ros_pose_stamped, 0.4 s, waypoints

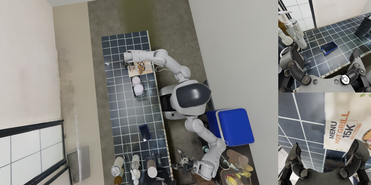R 522 -477 63, 17 4 -98, -98 -10 -17, 121. L 256 439 381, 88 -40 -26, -41 -91 1, 121. Camera 449 17 1332, -1 -13 -99, -99 15 -1
right_pose: {position: {x: 0.5225, y: -0.4765, z: 0.0626}, orientation: {x: -0.739, y: 0.667, z: -0.049, w: 0.073}}
right_gripper: {position: 0.1206}
left_pose: {position: {x: 0.2561, y: 0.4395, z: 0.3808}, orientation: {x: 0.775, y: -0.166, z: 0.595, w: 0.132}}
left_gripper: {position: 0.1206}

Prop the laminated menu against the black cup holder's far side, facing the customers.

right_pose: {position: {x: 0.5278, y: -0.4671, z: 0.0558}, orientation: {x: -0.730, y: 0.680, z: -0.046, w: 0.052}}
